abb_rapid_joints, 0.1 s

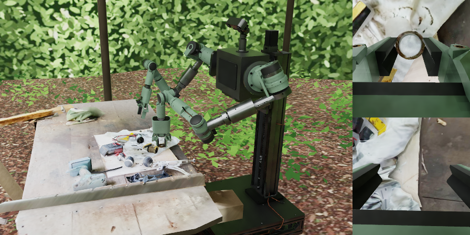R joints 117 -73 -65 -118 26 134 6, 407 -441 102, 27 2 -96, 2 -100 -2, 75. L joints 23 104 -27 -66 -65 79 26, 375 -108 43, -11 -33 -94, -95 32 0, 31. Camera 943 1676 888, -32 -88 -34, -94 35 0
T_ROB_R: MoveAbsJ [116.5,-72.7,-65.4,-117.9,26.4,133.5,6.0], vmax, fine, tool0;
T_ROB_R: g_MoveTo 75.4;
T_ROB_L: MoveAbsJ [23.3,103.5,-27.3,-66.0,-64.6,78.6,26.2], vmax, fine, tool0;
T_ROB_L: g_MoveTo 31.4;

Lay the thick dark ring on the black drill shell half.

T_ROB_R: MoveAbsJ [116.6,-72.9,-65.7,-117.9,26.2,133.4,6.1], vmax, fine, tool0;
T_ROB_L: MoveAbsJ [20.3,100.9,-28.0,-69.4,-67.7,80.7,24.6], vmax, fine, tool0;
T_ROB_L: g_MoveTo 20.3;
